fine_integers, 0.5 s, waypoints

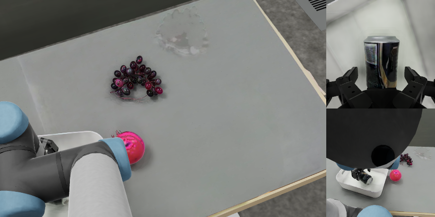R 326 14 59, 0 -1 -100, 59 -81 0, 85. Camera -100 13 960, 40 -31 -86, -61 -79 0
32640,1372,5925,29823,9748,-62,8461

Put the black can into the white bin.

32677,1366,15721,29814,9742,-40,8478
